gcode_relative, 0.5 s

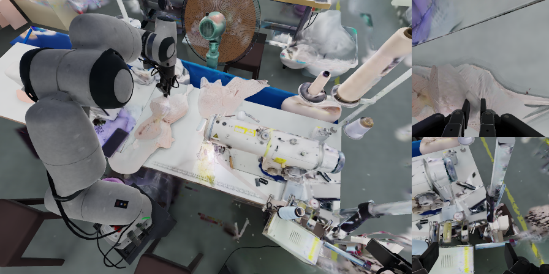R 349 -354 397, 48 2 -88, 2 -100 -1, 89. L 504 562 115, -29 -4 -96, 95 10 -29, 19. Camera 134 23 920, 34 26 -91, 61 -79 0

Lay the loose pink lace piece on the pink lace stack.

T2 G91 G1 X16.7 Y2.6 Z-17.5 A-0.2 B1.5 C0.0 S0.0
